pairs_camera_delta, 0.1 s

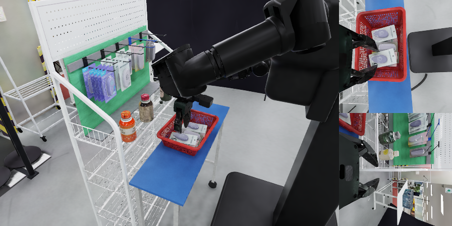R 180 -223 1329, -86 3 50, 42 -49 76, 56. L 62 81 1072, 0 84 55, -50 47 -72, 54. Camera 618, 0 -84 -54

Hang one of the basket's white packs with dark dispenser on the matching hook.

R: position x=+0 y=+0 z=+0 rotation rx=-0.1 ry=+0.0 rz=-0.1 grip=-1 | L: position x=+0 y=+20 z=+10 rotation rx=-0.7 ry=-0.3 rz=-0.5 grip=+1
